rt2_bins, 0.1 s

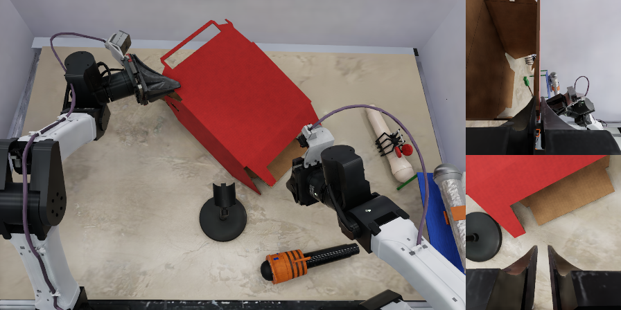R 291 -148 103, 62 40 -67, 40 -90 -17, 15. L 498 126 180, 44 -90 -6, -13 -13 98, 2. Camera 13 10 862, 41 -3 -91, 0 -100 3

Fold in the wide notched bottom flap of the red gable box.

0 129 129 125 126 130 128 213 130 130 126 125 129 128 255
